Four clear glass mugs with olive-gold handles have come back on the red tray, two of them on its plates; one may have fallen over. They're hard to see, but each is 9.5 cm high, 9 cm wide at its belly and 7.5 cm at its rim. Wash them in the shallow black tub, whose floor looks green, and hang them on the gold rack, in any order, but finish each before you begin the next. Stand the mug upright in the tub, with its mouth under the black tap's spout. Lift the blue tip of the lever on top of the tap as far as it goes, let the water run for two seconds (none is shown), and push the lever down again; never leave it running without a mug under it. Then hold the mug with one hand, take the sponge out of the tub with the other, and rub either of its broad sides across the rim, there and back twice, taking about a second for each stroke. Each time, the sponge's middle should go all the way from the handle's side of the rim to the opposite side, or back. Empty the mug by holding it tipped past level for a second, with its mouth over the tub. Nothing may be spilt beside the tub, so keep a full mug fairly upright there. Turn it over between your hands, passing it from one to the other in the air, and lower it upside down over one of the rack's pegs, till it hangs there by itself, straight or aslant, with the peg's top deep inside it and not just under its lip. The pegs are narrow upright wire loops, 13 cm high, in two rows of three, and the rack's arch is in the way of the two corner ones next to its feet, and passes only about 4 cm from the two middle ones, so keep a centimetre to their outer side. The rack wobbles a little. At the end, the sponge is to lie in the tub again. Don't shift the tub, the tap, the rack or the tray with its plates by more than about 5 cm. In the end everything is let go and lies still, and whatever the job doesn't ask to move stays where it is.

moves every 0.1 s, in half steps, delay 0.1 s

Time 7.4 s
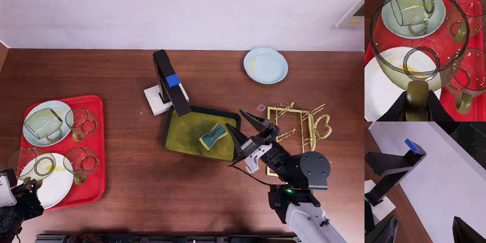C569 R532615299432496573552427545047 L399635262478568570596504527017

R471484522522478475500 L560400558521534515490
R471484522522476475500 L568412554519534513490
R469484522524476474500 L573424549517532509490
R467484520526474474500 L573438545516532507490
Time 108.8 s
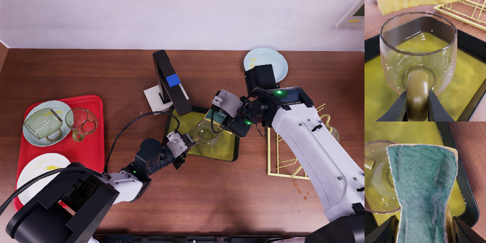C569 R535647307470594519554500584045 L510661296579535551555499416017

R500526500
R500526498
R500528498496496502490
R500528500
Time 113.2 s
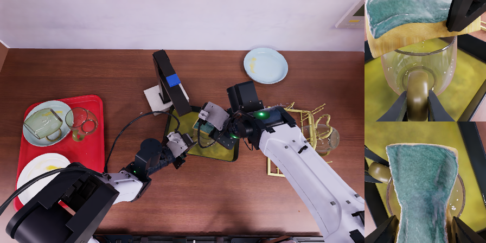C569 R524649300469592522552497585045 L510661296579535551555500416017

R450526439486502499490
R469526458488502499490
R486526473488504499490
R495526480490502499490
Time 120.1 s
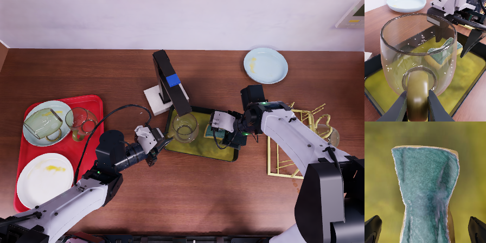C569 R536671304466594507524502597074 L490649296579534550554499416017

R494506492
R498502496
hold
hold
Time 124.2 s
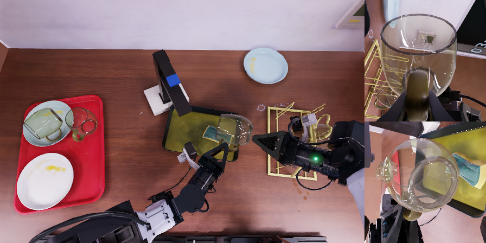C569 R552630287425549545553585497095 L532637286561502579487402512017

R508474503486524527500 L505478516488482471490
R512474507491522521500 L505478514493484478490
R515472509493522518500 L507478512495488480490
R512474505493520516500 L509480509495490482490
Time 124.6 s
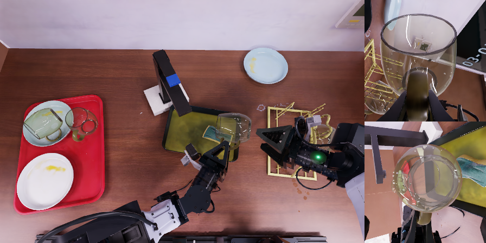C569 R553629289425543551541590485095 L532637288556501583475405518017

R512476505495518516500 L506480508497490486490
R512476505495516514500 L506478506499492488490
R512478501497512510500 L506478506501492490490
R510482499500508506500 L506478508501494492490
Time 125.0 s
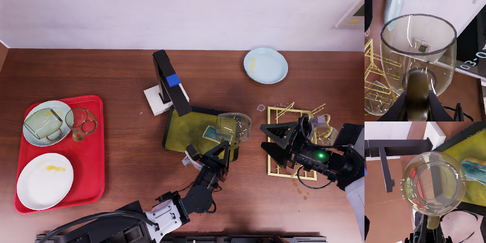C569 R554627290426539555532592478095 L533638288555501584472406520017

R508484499504506502500 L506478506501494492490
R508484497504506500500 L504480504501494492490
R508484497504504500500 L500488502500496496490
R508484497506504498500 L500494502
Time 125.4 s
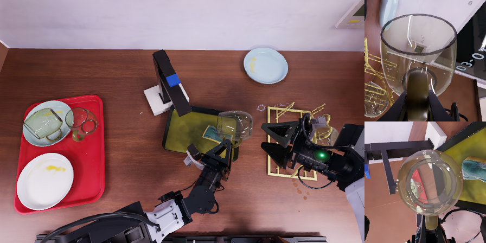C569 R554627290426538556530592476095 L533636289553500585469407519017

R506488500 L500494502
R504492500 L500494502
R502496500 L500494500
L500496500
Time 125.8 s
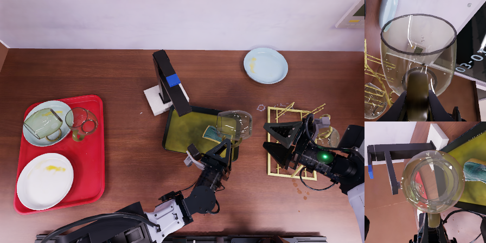C569 R555625290427538557530593477095 L533636289552500585469407519017

L500496500
L500494500
L500494500
L500494500
L500494500
L500494500
L498494500
L498494500
L498494500
L498494500
L498494500
L498494500
L500496500
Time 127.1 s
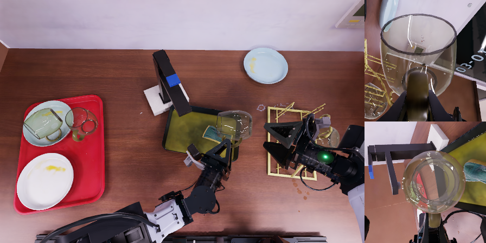C569 R555625290427537557530593478095 L533636289552500585469407519017

hold
hold
hold
R491512509
R481522517502498500500
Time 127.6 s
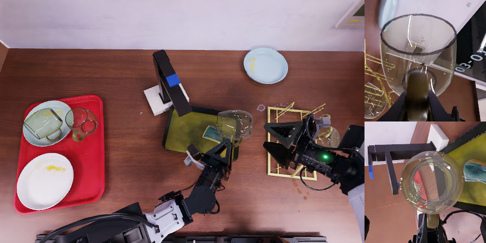C569 R555625290427537557530593478095 L533635289552499585469407519017

R465538522498496502500
R451550525494494502500
R449552525488498505500
R453554525480502505500
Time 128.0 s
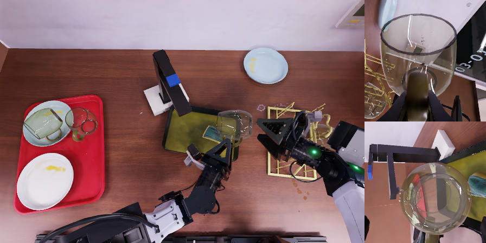C569 R551627295427533559534593490095 L533635289552499585469407519017

R469546514476504506500
R473542516478504505500
R475538518484504503500
R473538516486502501500
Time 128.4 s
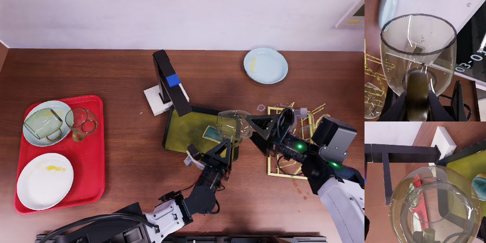C569 R546630299426534558532594487095 L533635289552500586469407518017

R475536512486502501500
R481532509488502501500
R480530507488500501500 L504500498
R480530507488500501500 L506500498
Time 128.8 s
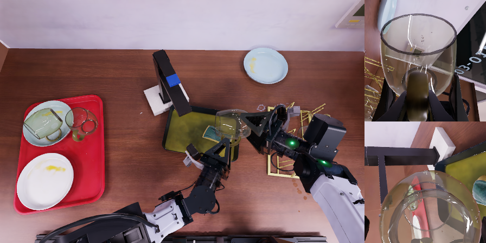C569 R543632301427535559532593485095 L532635289550500586468407518017

R479530509490500501500 L506500498
R479528509492500501500 L504500498
R478526507492500501500 L504500498
R482524503492498501500 L504502498
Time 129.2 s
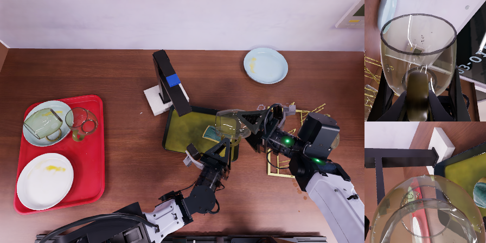C569 R542634303427535559532593484096 L533635289551499586468407518017

R486522501492498501500
R486520499492498501500
R486518499492498501500
R488518499494496500460
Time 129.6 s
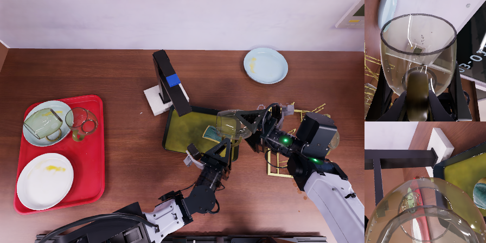C569 R541635303428536559532593483096 L533635289552499586469407518017

R488518499494496500460
R488514499494496502460
R490512499496496500460
R490510497496498500460
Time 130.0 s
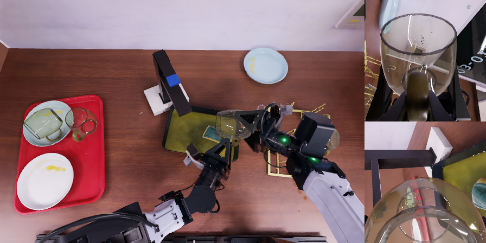C569 R541636303428536559532593482093 L533636289551500586469407519017

R492508497 L502496498
R492508497 L502498498
R494508496 L502498498
R494508496 L502498498
R494508496 L502498498
R494508496 L502498498
R494508496 L502498498
R494508496 L502498498
R494508496 L502498498502502500540
R494508496 L504498498502502500540
R496508496 L500508500498500504537
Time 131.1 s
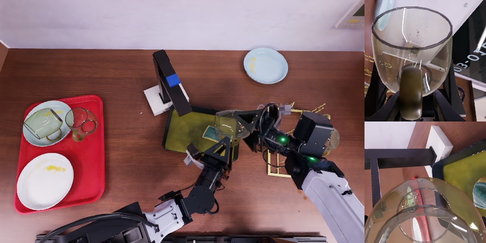C569 R539637303427537557532593480093 L534632289553496585465408517042

R506494502 L490532503495494510511
R506488504 L486528505495492508505
R506488502 L486522505496492506500
R506488502 L486522505496492506500
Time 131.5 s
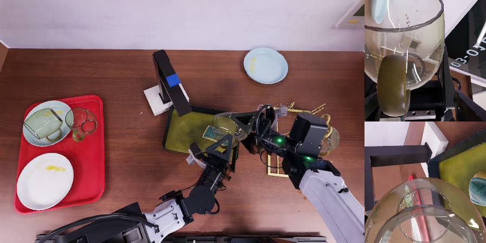C569 R539639303427539556532592478093 L535632288555496583466408518065

R504488502 L488518505496494504500
R502488502 L490518503496494504500
R502488502 L492514501
R502488502 L494512500
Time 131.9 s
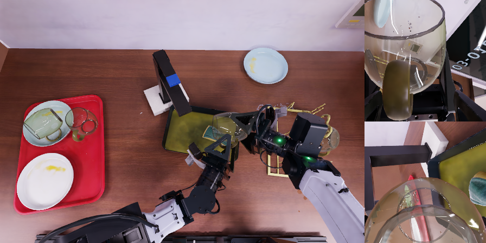C569 R539638303427539556532592478093 L534633289553497585467407518065

R502488502 L498510500
R502490502 L491508487
R500490502 L484506473
R500494502 L461504460500502506500
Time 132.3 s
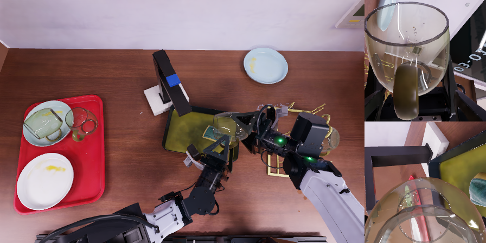C569 R539638303427538557532592479093 L533636288552500585469407519065

R500494502 L443490456504500508500
R504494498502498496490 L426478475509500515500
R510494495503498492490 L421476493512500525500
R510492499505498492490 L446480503511500521500
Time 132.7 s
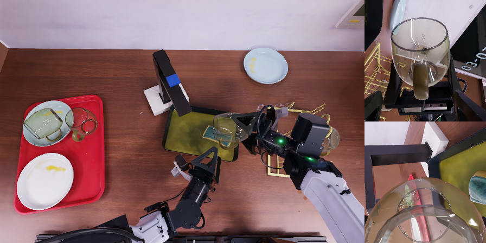C569 R539638302427539556532592478093 L523638281553505585478404519065

R520486497511498481490 L443482516512502525500
R527486488510496473490 L439492518512504535500
R528486492512498473490 L445486516512506529500
R538480492518496465490 L447482511512508529500
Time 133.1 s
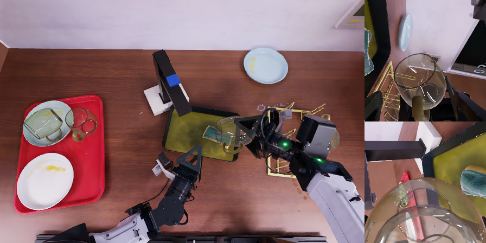C569 R541638299428543554537590477093 L512639283549511586492402517065

R545480483516496461490 L440490510512510535500
R543482485516496463490 L448488509512508529500
R549474483517496459490 L448486507514510531491
R554470475513498457490 L440494508512510535491
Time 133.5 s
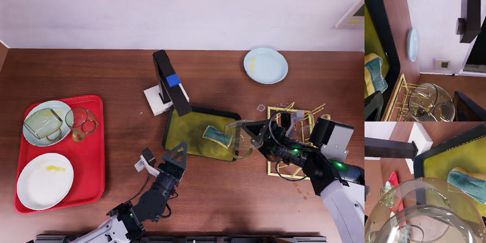C569 R547634295434551555550585482093 L501638285547516587509401514065

R549472479514498461490 L446492507512510531495
R555466478513496459490 L448488505512512531500
R558466470507496459490 L444494504510512535500
R560470470507496459490 L446492501512512531500
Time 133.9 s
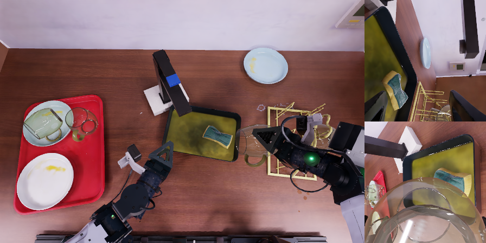C569 R555628288444561556565574485093 L488640287543524587529405512057

R562464474509496457490 L448488501514512531500
R566466468505496458490 L446496501512514533500
R568468468501496460490 L444496502512512533500
R572470467499494458490 L446496501512514535500
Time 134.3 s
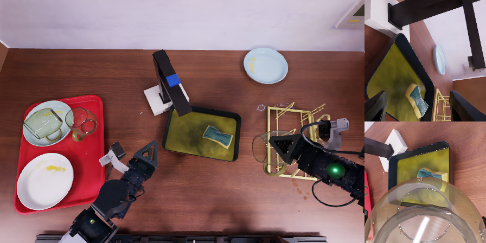C569 R564622281456568558577562486093 L476640288539529588545411509057

R576472467497492458490 L444498500512516537500
R576478469495490460490 L446498499512516535500
R582488473491488460490 L446498497514518537500
R589498474487486461490 L444500498513518539500
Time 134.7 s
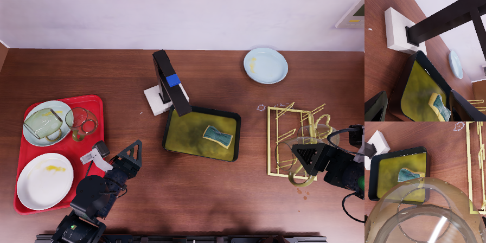C569 R575614275469575558587547487093 L463641289533533588560421507057

R583506477486486465490 L450500497512518537500
R585518483484482465490 L450500497513518539500
R587528486482480467490 L446502499513520541500
R581532489482482471490 L452500499512518537500
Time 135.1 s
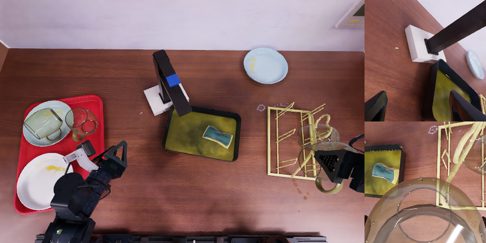C569 R588612272480582554595529490093 L450644289527537589574433505057

R578542493482480473490 L450500501515520539500
R576548499482480475490 L444502502515520541500
R568548504483482477490 L450504501512518537500
R556544502485486483490 L452504503513520539500
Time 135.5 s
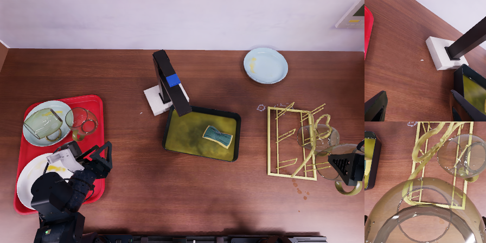C569 R599617271487587548599516498093 L438646290520538590585448503057

R544538501487488487490 L446500507515520541500
R536532502489492491490 L450500507513518539500
R526526500490496495490 L447498511515518541500
R520522499490498497490 L441492516519518543500
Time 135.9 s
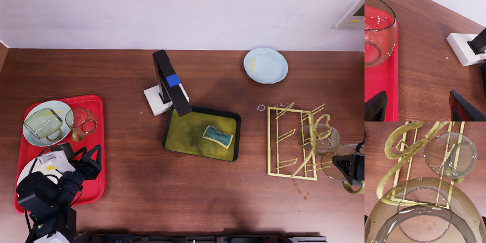C569 R604621272490589545600509504093 L427651289516541590593464501057

R516518499492500499490 L443490518517516541500
R516518499492502501490 L451488517516516537500
R516518499492502501490 L457480519518514533500
R514518499492502501490 L461482518516512529500
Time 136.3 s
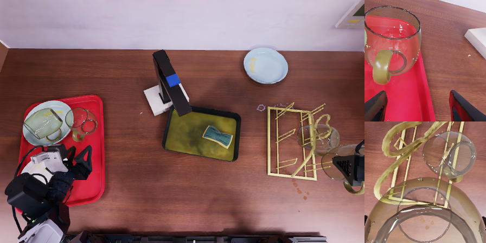C569 R604621272491589544600508505093 L417654290511540591598480497057

R512514499494502500490 L469484516511512523500
R508508499 L471482516511510521500
R504502500 L475478516513510517500
L477478515511508515500
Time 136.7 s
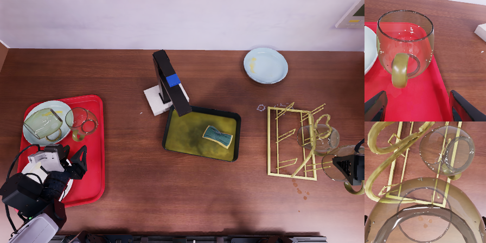C569 R606623272491590542600508504093 L413655291509539591599490494057

L479480515511508513500
L477480515511506515500
L477482513511506513500
L481480513511506511500
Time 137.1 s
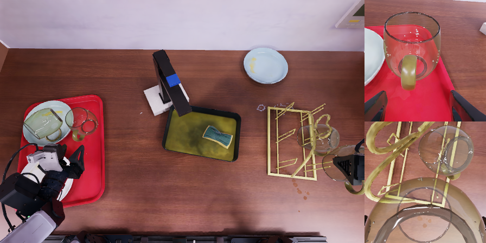C569 R606623272491590542600508504093 L410656292508539592600495493057

L485478513508506507500
L489478513508506505500
L491478511508506505500
L493480510508506503500
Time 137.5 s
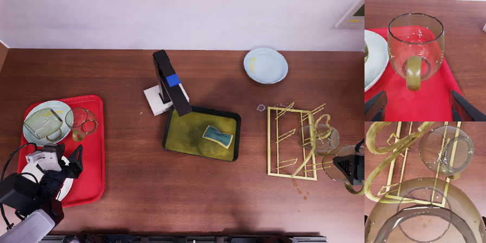C569 R606623272491590542600508504093 L409656292508538592600498493057

L493478510508506503500
L495482508506504504500
L496488504
L498494502
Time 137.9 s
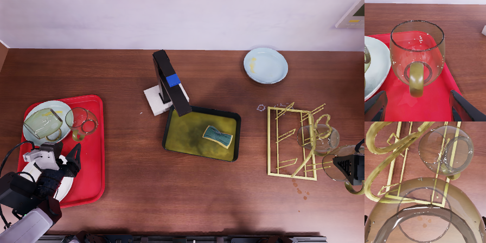C569 R606623272491590542600508504093 L408654293509536593600499491057

L498496502
hold
hold
hold
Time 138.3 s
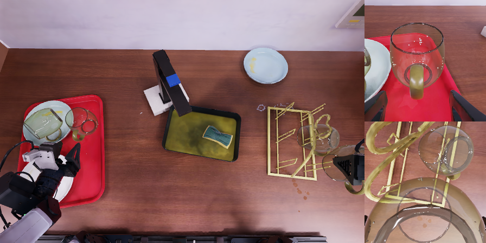C569 R606623272491590542600508504093 L408653293509535593600500490057

hold
R504508508502496494490
R511516515503494488490
R511540515503492486490
R502570506497490490490
R490590495494490496490
